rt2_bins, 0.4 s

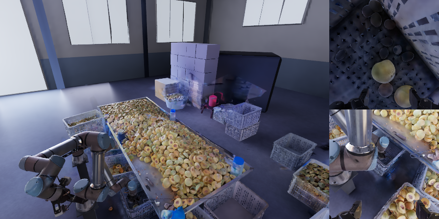R -8 -600 786, 45 19 -87, 65 -74 17, 87. L 413 -273 117, 8 18 -98, -78 63 5, 69. Camera 106 -1429 1685, 45 79 -41, 87 -50 0

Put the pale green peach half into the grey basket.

0 128 128 128 128 128 128 0 111 159 219 134 136 98 55
